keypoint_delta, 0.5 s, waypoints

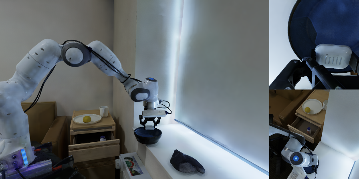R 104 400 991, 1 97 25, -100 2 -3, 61. Camera 715, 0 14 99, 100 -1 0

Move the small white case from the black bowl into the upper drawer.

R487471490456502499536499501
